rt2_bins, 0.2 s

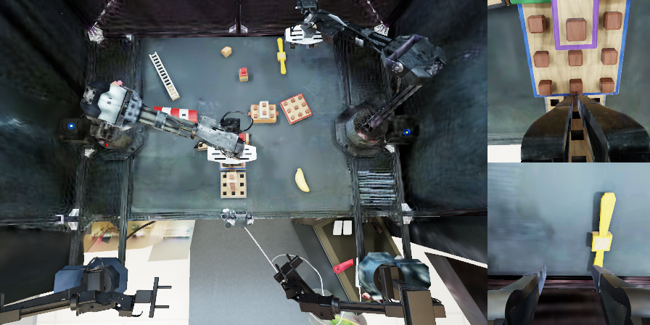R 316 -232 93, 27 4 -96, -5 100 3, 52. L -135 28 104, -2 2 -100, 0 -100 -2, 0. Camera -310 -5 1035, 19 -1 -98, -1 -100 1

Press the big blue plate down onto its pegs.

0 128 128 128 128 128 128 45 128 128 127 128 128 128 255
